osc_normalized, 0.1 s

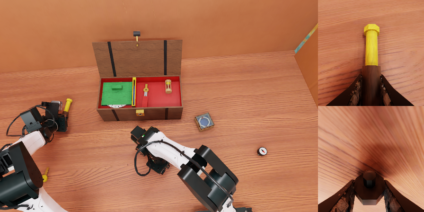R 214 -64 24, -17 -20 -97, 76 -66 0, 35. L 475 376 17, 68 -13 -72, -18 -98 1, 26. Camera 62 -36 909, 43 -3 -90, -9 -100 -1

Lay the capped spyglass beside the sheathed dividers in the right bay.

[0.006, 0.005, 0.020, 0.004, -0.008, 0.000, 1.00, 0.003, 0.002, 0.021, 0.003, -0.002, 0.002, 1.00]
